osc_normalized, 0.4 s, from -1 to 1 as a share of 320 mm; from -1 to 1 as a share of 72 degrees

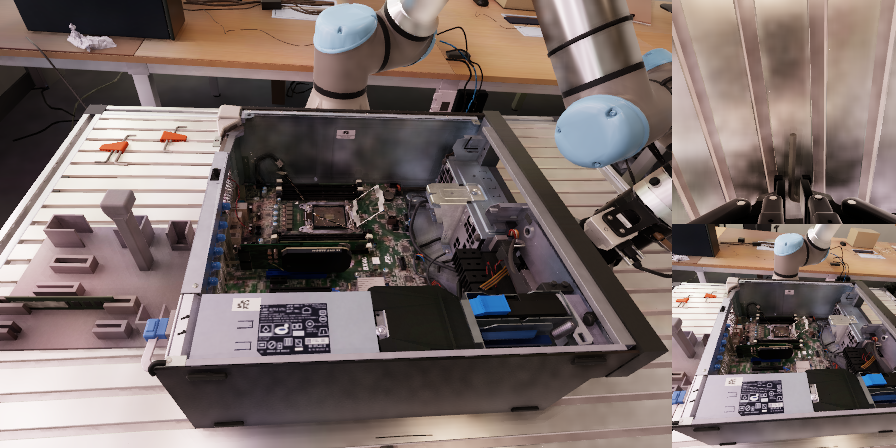R 442 296 14, -4 -43 -90, 100 -10 0, 15. Camera 767 -94 484, -68 10 -73, 7 99 7

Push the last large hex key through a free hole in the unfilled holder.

[0.003, 0.008, 0.013, 0.000, 0.000, 0.000, 1.00]
